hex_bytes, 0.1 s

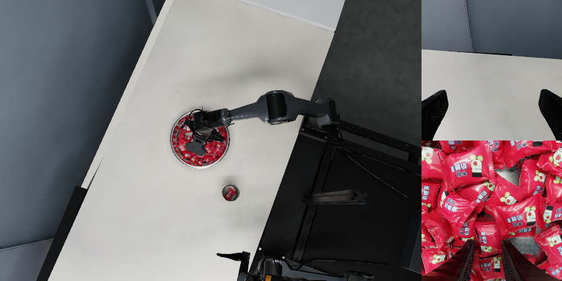R -15 1437 277, 4 100 1, -89 3 45, 30. L 25 1124 -192, -90 37 21, 23 1 97, 100. Camera 1463, 0 98 17, 100 0 0

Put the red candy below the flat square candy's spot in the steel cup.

7FF8017FA800800800B53800800800800800800000
